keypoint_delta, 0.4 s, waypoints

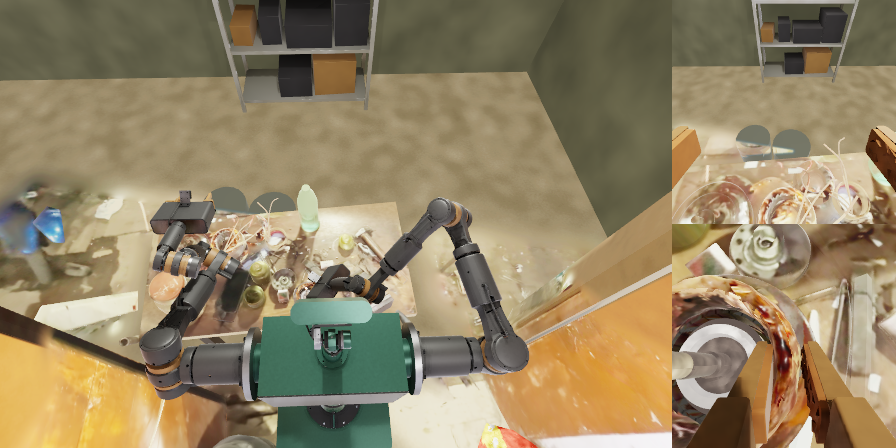R -69 1179 462, -47 83 30, 55 1 83, 12. L -408 863 613, -2 39 92, 100 0 2, 72. Camera 1277, 0 86 52, 100 -1 0

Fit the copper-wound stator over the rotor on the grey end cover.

R500503500506501510493500490 L500500500
